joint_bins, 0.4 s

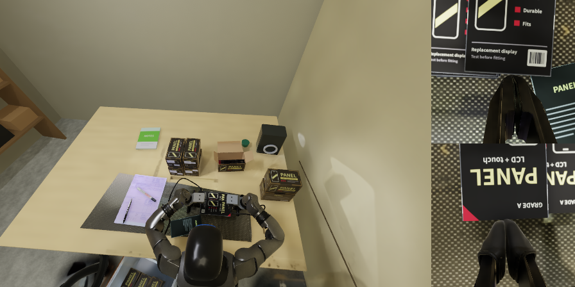R joints -59 -65 41 -9 20 42 72, 277 -121 53, 2 51 -86, 100 -9 -4, 0. L joints -65 51 -46 -2 -13 45 -73, 285 65 53, -3 -50 -86, -100 2 3, 0. Camera -72 -17 1042, 64 0 -77, 2 -100 2

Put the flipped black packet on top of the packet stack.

109 146 139 173 115 107 141 0 112 113 121 175 135 102 119 0
